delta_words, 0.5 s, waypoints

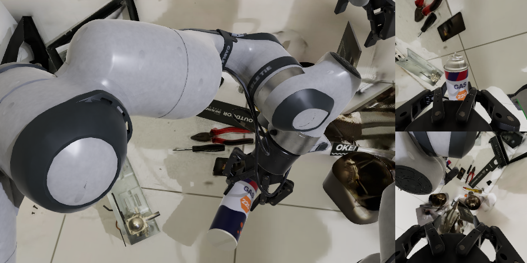R 287 585 579, -1 100 0, -43 0 90, 89. L 88 847 354, -44 84 -32, 85 27 -46, 60. Camera 976, 0 85 52, 100 0 0

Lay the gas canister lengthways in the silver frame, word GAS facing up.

R right 0 L left 56 up 24 away 27 tipnear 6 cw 27 tipright 7 close 40
